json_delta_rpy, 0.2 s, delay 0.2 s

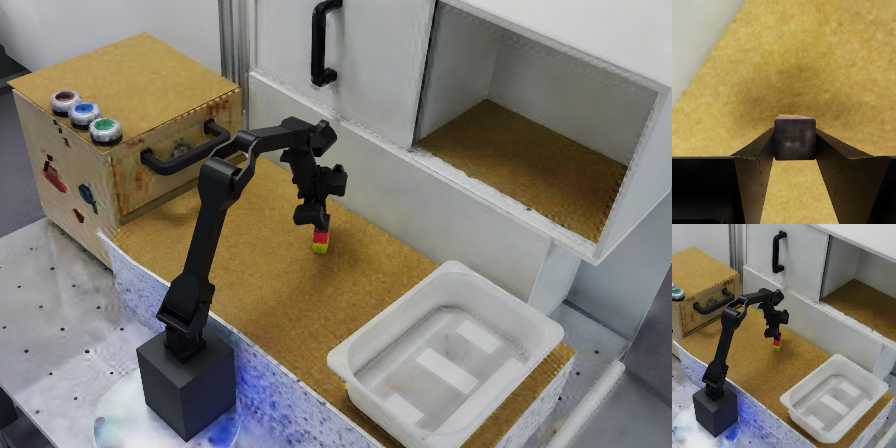R 419 16 87, 16 -28 -95, -83 -56 3, 28. Camera -565 -838 1184, 59 48 -65, 67 -74 6

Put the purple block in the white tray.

{"arm": {"position": {"x": 0.5, "y": -0.5, "z": 11.8}, "rotation": {"roll": 0.0, "pitch": -0.2, "yaw": -0.1}, "grip": 0.20}}
